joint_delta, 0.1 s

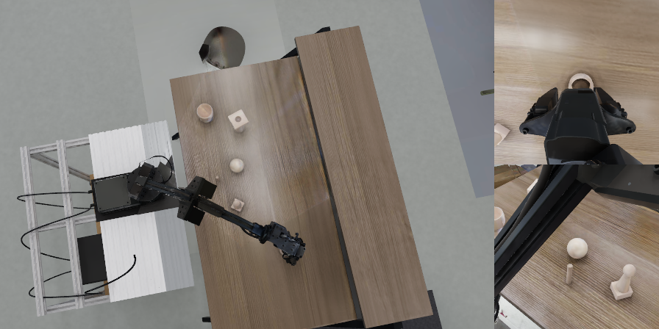R joints -36 39 -24 3 75 -43, 348 -255 53, 1 0 -100, 7 -100 0, 50. Camera 249 -237 1323, 3 18 -98, 98 -22 -1

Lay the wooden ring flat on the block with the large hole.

R496520480502506495501
